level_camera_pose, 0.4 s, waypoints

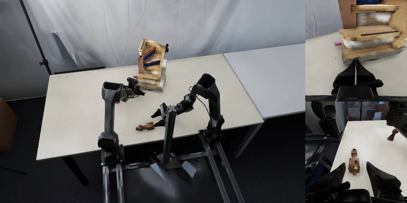R 12 1083 722, -86 49 -14, -18 -2 98, 58. L -100 1111 1024, 37 50 79, 90 1 -43, 0. Camera 1146, 0 78 63, 100 0 0
R503771430414549486482498598058 L475778506537550579590501457000

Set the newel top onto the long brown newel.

R504773430415550485482499598058 L473771512537542583591500459000
